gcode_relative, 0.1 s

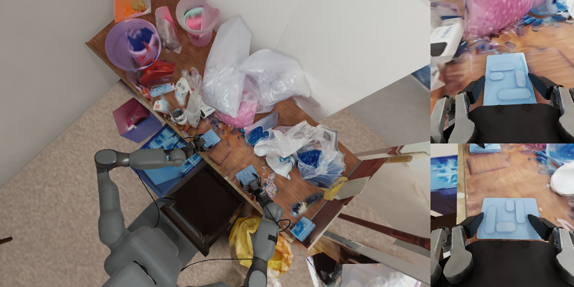R 645 -88 16, 19 68 -70, 96 -27 1, 94. L 644 256 15, 70 -8 -71, -11 -99 0, 88. Camera 504 63 1436, 11 10 -99, 70 -71 1

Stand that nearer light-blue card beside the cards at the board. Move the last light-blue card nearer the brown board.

T1 G91 G1 X0.4 Y0.3 Z-1.5 A0.0 B0.0 C0.0 S94.7
T2 G91 G1 X-0.4 Y0.0 Z-1.6 A0.0 B0.0 C0.0 S88.9
